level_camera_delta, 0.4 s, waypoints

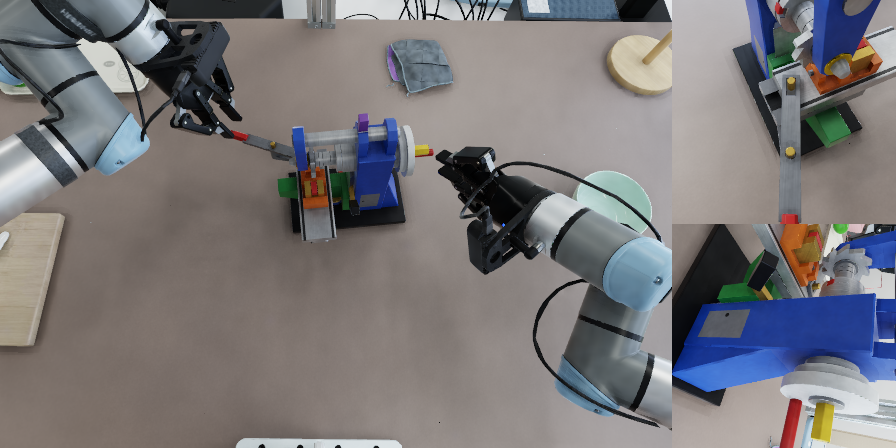R 181 601 319, -54 46 70, -29 -89 35, 29. L -165 613 397, 41 90 -13, -32 1 -95, 32. Camera 774, 1 94 34, 100 -1 0

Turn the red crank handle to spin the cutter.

R512515510481502531499 L500500500500500500499
